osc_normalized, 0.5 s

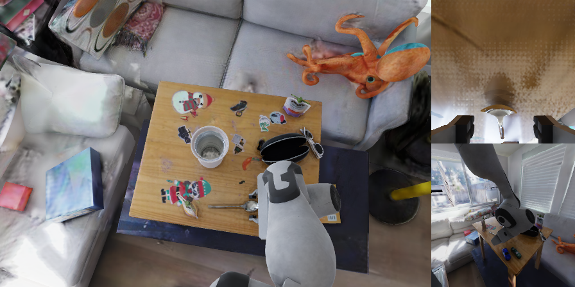R 459 -88 27, -5 66 -75, -100 -6 2, 54. Camera 341 21 1028, 30 2 -95, 8 -100 0

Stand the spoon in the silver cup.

[-0.001, -0.002, 0.003, -0.004, 0.001, 0.002, -0.39]
